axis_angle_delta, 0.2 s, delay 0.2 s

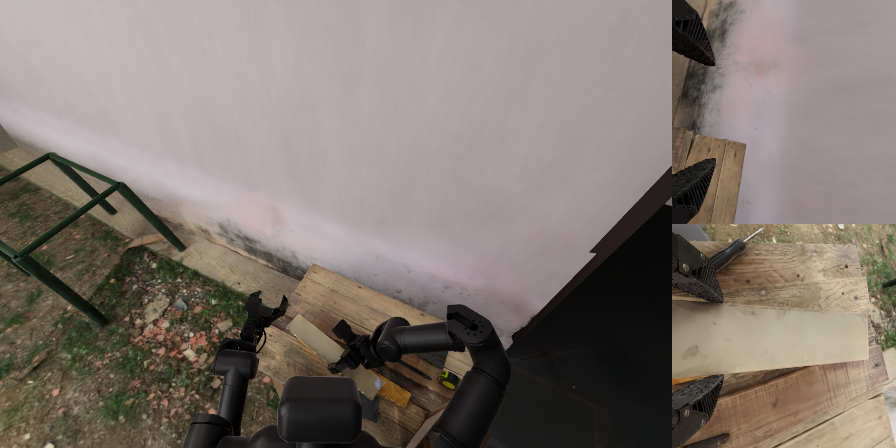R 376 -30 67, 24 44 -87, 81 -59 -8, 78. L 594 237 154, 95 -11 -28, -12 -99 -1, 95. Camera -63 -33 1232, 70 2 -71, 5 -100 2

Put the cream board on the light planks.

right position: 0.9 -0.1 1.5; rotation: 0.62 -0.78 -0.02 0.5; gripper: 3.7
